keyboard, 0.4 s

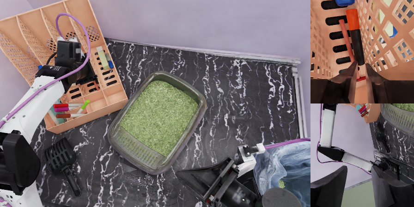R 68 494 -7, -70 37 62, 24 93 -28, 46. L -249 714 366, 3 82 58, 95 -21 25, 12. Camera 775, 0 94 33, 100 0 0

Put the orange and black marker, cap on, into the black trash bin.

-
